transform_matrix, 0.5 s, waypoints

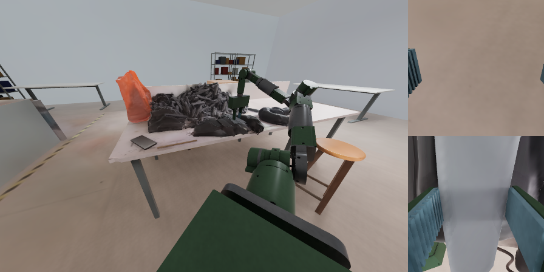R 366 -833 89, -1 0 -100, -41 -91 0, 45. L 642 403 -417, 75 2 -67, 2 -100 -1, 86. Base. Head -55 30. Camera 112 -42 391, 49 -71 -50, -82 -57 0
right matrix: 0.910 -0.415 -0.011 0.366 -0.415 -0.910 0.000 -0.833 -0.010 0.005 -1.000 0.089; gripper: 0.045
left matrix: 0.666 0.015 0.746 0.642 -0.001 -1.000 0.021 0.403 0.746 -0.015 -0.666 -0.417; gripper: 0.086
base: 0.000 0.000 0.000
head: -0.957 0.523

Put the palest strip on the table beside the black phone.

right matrix: 0.891 -0.453 -0.012 0.434 -0.453 -0.892 -0.001 -0.752 -0.010 0.006 -1.000 0.120; gripper: 0.034
left matrix: 0.666 0.015 0.746 0.642 -0.002 -1.000 0.022 0.403 0.746 -0.016 -0.666 -0.417
base: 0.000 0.000 -0.003
